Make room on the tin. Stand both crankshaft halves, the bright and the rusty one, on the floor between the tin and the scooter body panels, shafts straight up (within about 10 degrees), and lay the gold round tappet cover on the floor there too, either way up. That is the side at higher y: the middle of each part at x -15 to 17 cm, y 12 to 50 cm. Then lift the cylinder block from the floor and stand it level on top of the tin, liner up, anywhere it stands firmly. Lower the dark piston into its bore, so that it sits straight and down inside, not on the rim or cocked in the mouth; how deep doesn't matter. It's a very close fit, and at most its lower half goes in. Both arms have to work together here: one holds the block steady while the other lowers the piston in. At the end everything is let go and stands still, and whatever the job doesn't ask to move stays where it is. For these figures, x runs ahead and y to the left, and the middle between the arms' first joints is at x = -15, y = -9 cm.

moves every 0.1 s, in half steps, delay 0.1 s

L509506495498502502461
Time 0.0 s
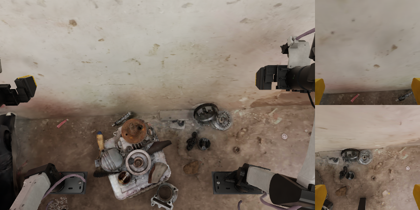C569 R588651327500590543600501498094 L395647329499554584600500501094

L515512489493504505461
L536530483487510513481
L552540479480514520500
L573554475473520528500
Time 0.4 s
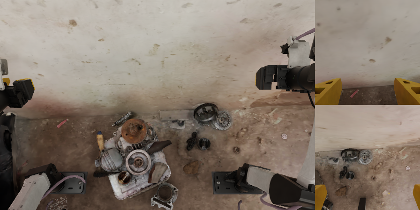C569 R588651327500590543600501498094 L401652327502560580600503495056

L579560473469522533500
L589564472464526537500
L591564473464524539500
L597556475465526535500
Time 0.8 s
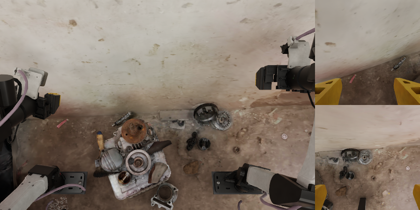C569 R588651327500590543600501498094 L420664320507578562593517468056

L603538476469526531500
L613520475474528524500
L625510474476530518500
L634510469473534513500
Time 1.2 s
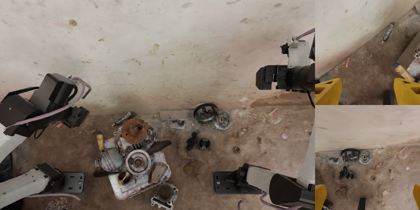C569 R588651327500590543600501498094 L439673313503592540579523442056

L642508463471536509500
L643504459470538503500
L643502455468538497500
L625498458473532493500
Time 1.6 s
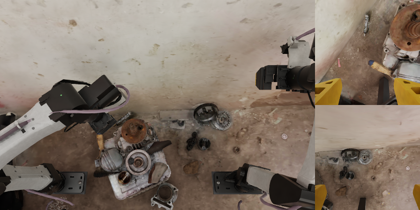C569 R588651327500590543600501498094 L461676307501598522561517423056

L608496462477528492500
L581492472483522492500
L560492480487516493500
L538492486493510493500
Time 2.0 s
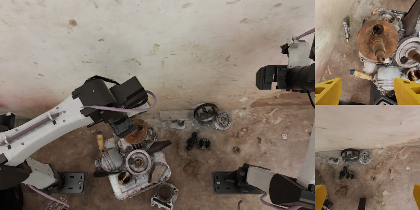C569 R588651327500590543600501498094 L474677303504599511552508415056

L525490490497508494500
L517490494498506496500
L515490495498504496500
L515492495
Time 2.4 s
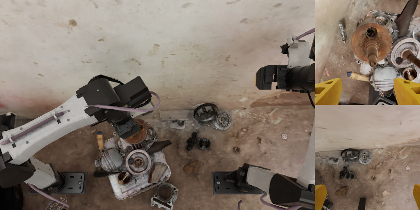C569 R588651327500590543600501498094 L475677303505599510551506414056

L515492495
L513494495
L508496497
hold
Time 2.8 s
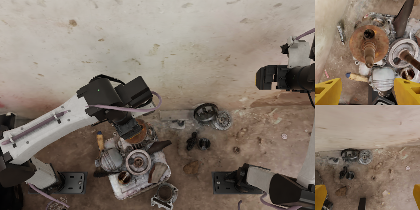C569 R588651327500590543600501498094 L477676302506599509550505413056

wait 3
L492510497
L487522493
L481548492
L477564492
